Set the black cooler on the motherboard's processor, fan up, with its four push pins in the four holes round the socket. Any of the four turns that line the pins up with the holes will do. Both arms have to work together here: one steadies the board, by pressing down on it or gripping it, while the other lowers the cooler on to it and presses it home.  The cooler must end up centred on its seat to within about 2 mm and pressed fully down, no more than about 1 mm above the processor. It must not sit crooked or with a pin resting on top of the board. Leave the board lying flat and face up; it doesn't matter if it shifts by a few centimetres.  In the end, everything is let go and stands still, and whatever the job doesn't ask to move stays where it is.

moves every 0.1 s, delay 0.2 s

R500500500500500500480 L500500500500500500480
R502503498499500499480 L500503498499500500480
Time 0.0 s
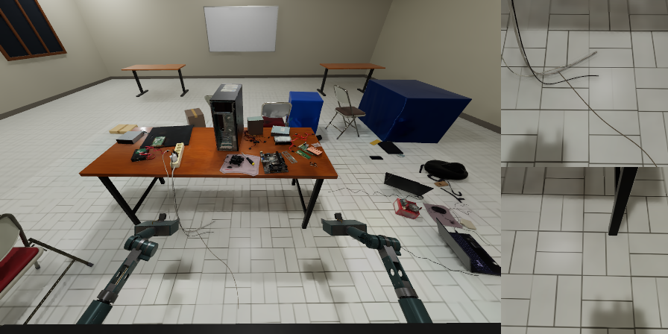C539 R607691377498568573600500502080e613646238 L402690376498567574600500503080e399646236 E500539

R502503498499500499493 L500503498499500500493
R501502499
R501502499
R501502499
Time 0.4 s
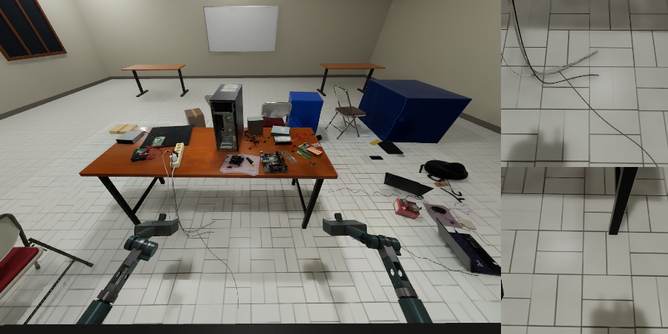C539 R607691376499568573600499502062e613646238 L402690376498567574600501503061e399646237 E500539

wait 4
L500499500e500500501
L501497501498500500500e501500504
L503495502496499500500e504500510
L506490503494498499500e506500515
L508487501492498499500e508499520
L510482501492498499500e509499522
L512479499490499499500e510498526
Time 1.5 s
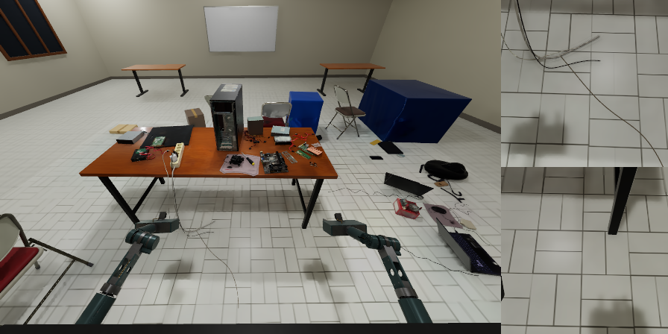C539 R607691376499568573600499502062e613646238 L403688375496575566600500506061e401646243 E500539

L514477496489499499500e511496529
L515474493489499499500e511495529
L516471489488500498500e511494530
L516469487488501498500e512492530
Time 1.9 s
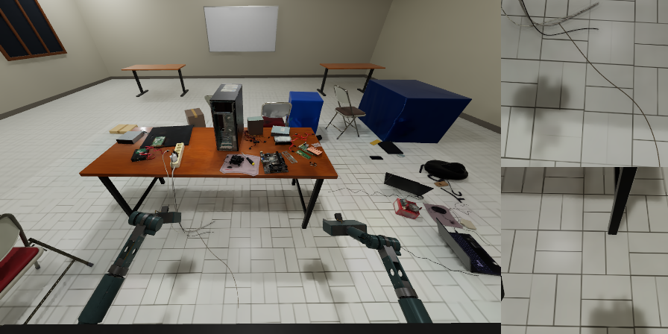C539 R607691376499568573600499502062e613646238 L408679372496585552600500508061e405644254 E500539

L515467486489502499500e512491529
L514467484489502500500e511490528
L513468483490502500500e510490525
L511470481491503500500e509490522
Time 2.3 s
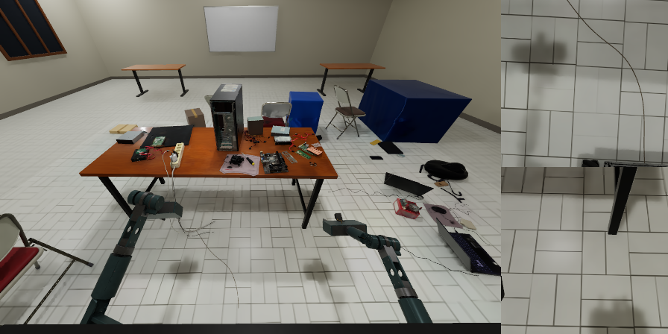C539 R607691376499568573600499502062e613646238 L415666364498594534600500507061e410641266 E500539

L509473483492503500500e508491519
L507477486494502500500e507492516
L505483490496502500500e505494511
L503490494e503496507
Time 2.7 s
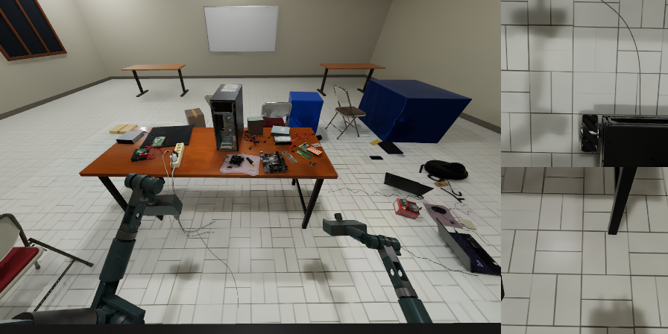C539 R607691376499568573600499502062e613646238 L419655357499598522600500503061e413637274 E500539

L501496498e501499503
hold
hold
hold
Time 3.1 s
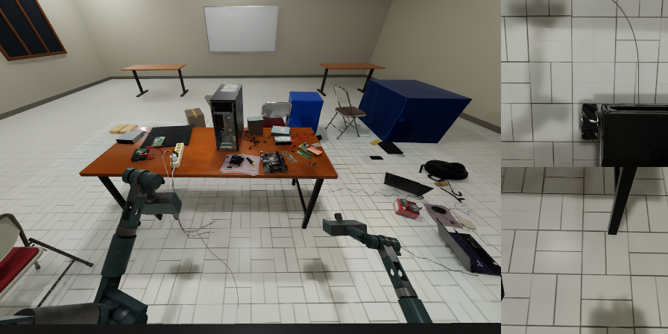C539 R607691376499568573600499502062e613646238 L419652355499598521600500502061e414636276 E500539

hold
R496502499e499500499
R485507497e495500498
R471513493498499500500e489501497
R454517490497497500500e482501497
R441517488498497500500e478501495
R429516485499496501500e474500494
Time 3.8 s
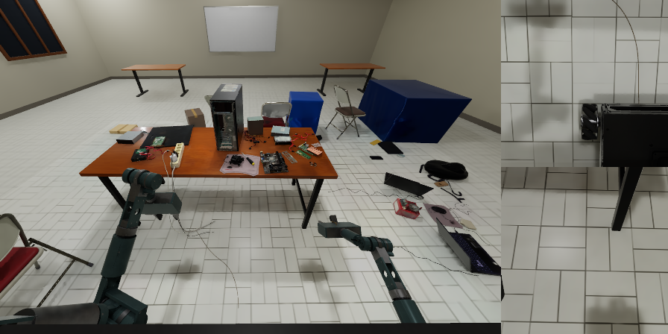C539 R597696374499570571600498504062e608646237 L419652355499598521600500502061e414636276 E500539

R419510483501494501500e472499493
R413503483502494500500e470498494
R408494482503493501500e469496495
R404483482506492502500e469495494
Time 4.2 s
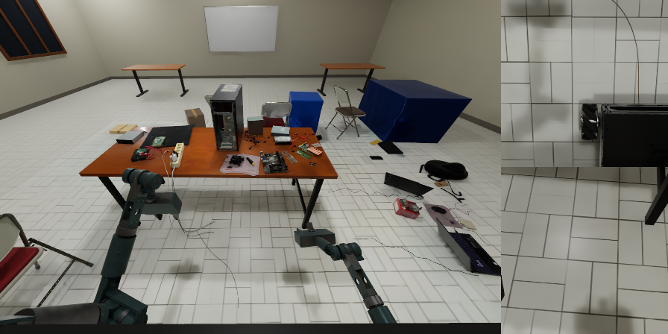C539 R564701367494570572599497510062e597645234 L419652355499598521600500502061e414636276 E500539

R406475482508492502500e470494494
R409467482509491503500e471493495
R415461482509491504500e474493495
R423459482510492504500e477493496
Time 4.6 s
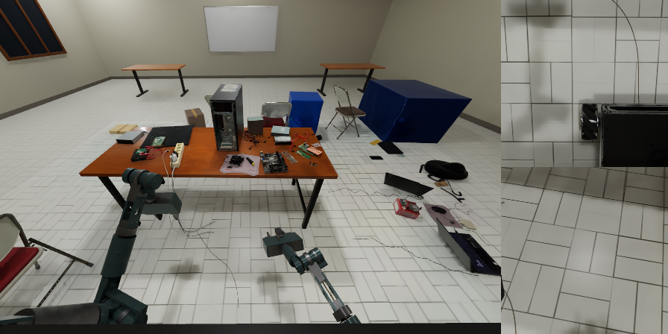C539 R524690360483561578597498522062e585643232 L419652355499598521600500502061e414636276 E500539

R434459484509494505500e480493497
R446462486508495504500e483494498
R461470490507496503500e488495498
R477483493504497502500e493497499
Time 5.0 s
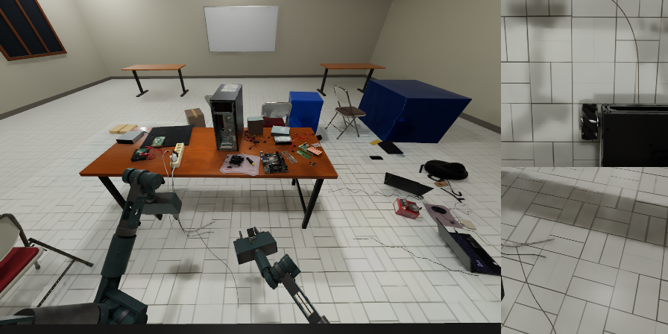C539 R496673353473548583595500531062e576641230 L419652355499598521600500502061e414636276 E500539

R491494497e498499500
hold
hold
hold
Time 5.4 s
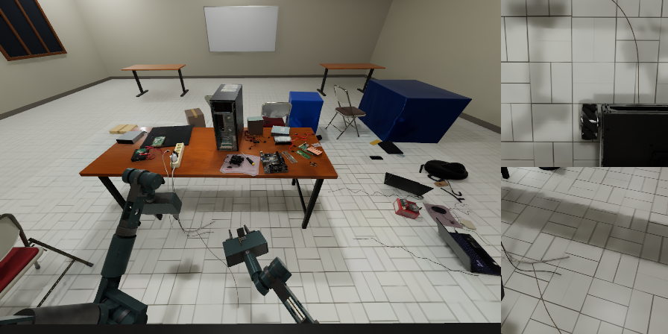C539 R490669351470545584594500534062e574640230 L419652355499598521600500502061e414636276 E500539

hold
B505500498
B510499497
B515499496
B518498496
B520498496
B520498495
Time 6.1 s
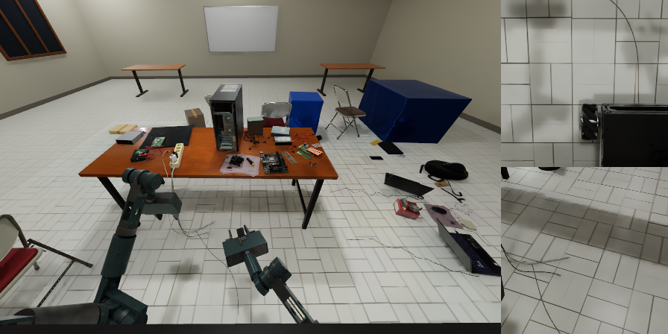C539 R490669351470545584594501534062e574640230 L419652355499598521600500502061e414636276 E500539

B520498495
B519498496
B519498496
B519498496
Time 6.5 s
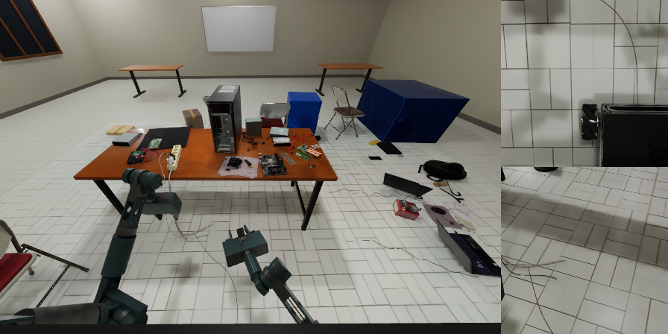C539 R490669351470545584594501534062e574640230 L419652355499598521600500502061e414636276 E500539

B519498495
B519498495
B520497495
B520497496
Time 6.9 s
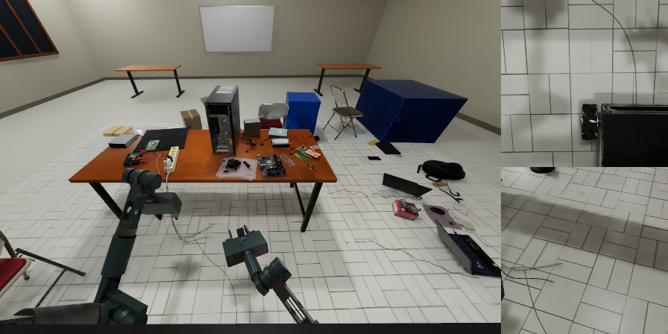C539 R490669351470545584594501534062e574640230 L419652355499598521600500502061e414636276 E500539

B520497496
B519498496
B519498495
B519498495
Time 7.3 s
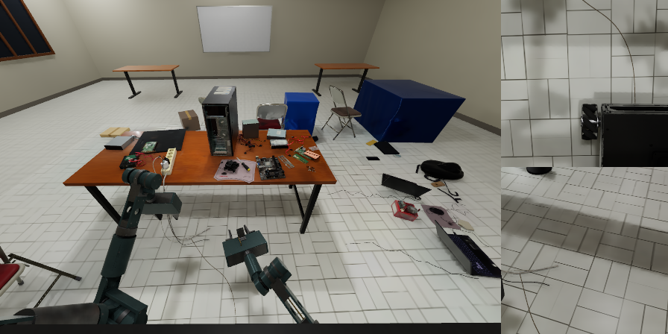C539 R490669351470545584594501534062e574640230 L419652355499598521600500502061e414636276 E500539

B519498495
B520498496
B520498496
B520498496
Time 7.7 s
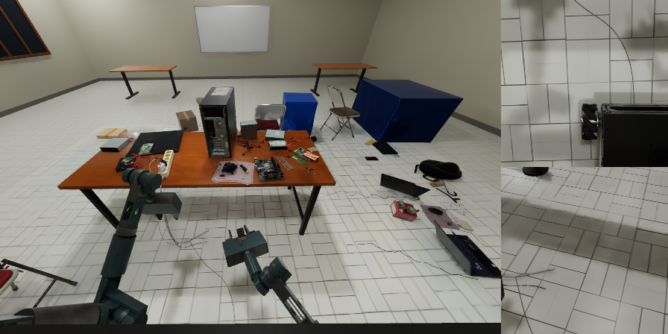C539 R490669351470545584594501534062e574640230 L419652355499598521600500502061e414636276 E500539

B519498495
B519498495
B519498496
B519498496
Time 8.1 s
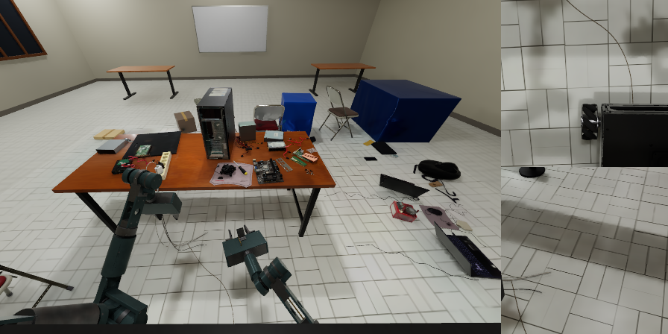C539 R490669351470545584594501534062e574640230 L419652355499598521600500502061e414636276 E500539

B520498496
B520497495
B520497495
B519497496
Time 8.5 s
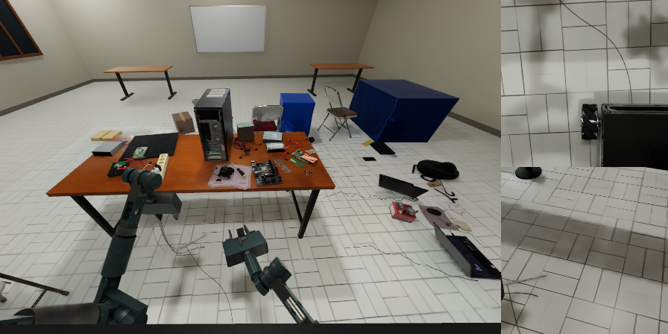C539 R490669351470545584594501534062e574640230 L419652355499598521600500502061e414636276 E500539

B519498496
B519498496
B519498495
B519498495
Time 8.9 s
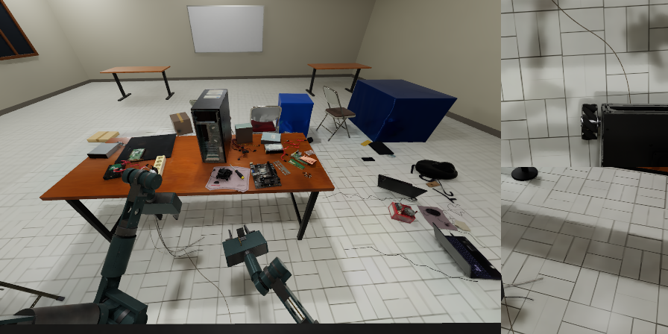C539 R490669351470545584594501534062e574640230 L419652355499598521600500502061e414636276 E500539

B519498495
B520498496
B520498496
B520498496
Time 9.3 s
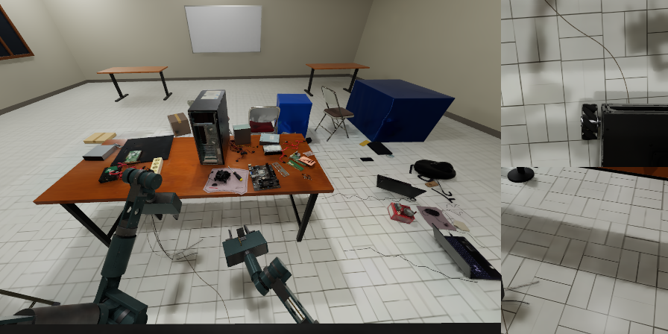C539 R490669351470545584594501534062e574640230 L419652355499598521600500502061e414636276 E500539

B520498495
B519498495
B519498495
B519498496
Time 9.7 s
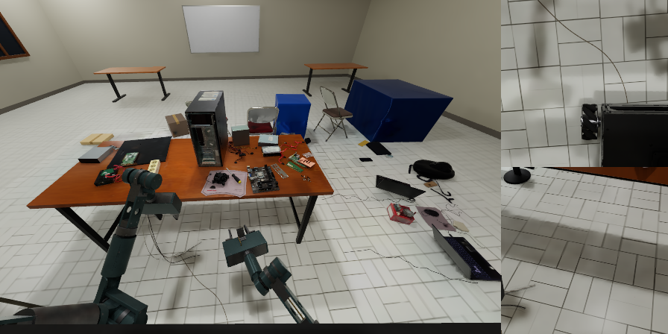C539 R490669351470545584594501534062e574640230 L419652355499598521600500502061e414636276 E500539

B519498496
B520498496
B520498495
B520498495
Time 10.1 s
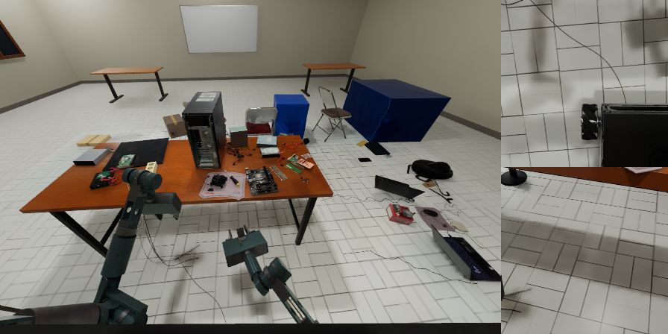C539 R490669351470545584594501534062e574640230 L419652355499598521600500502061e414636276 E500539

B519498495
B519498496
B519498496
B519498496
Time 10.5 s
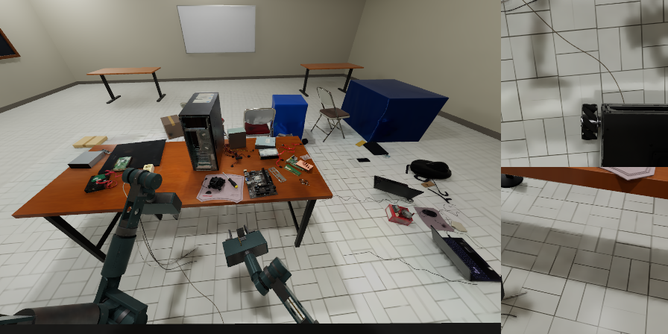C539 R490669351470545584594501534062e574640230 L419652355499598521600500502061e414636276 E500539

B520497496
B520497495
B520498495
B520498495
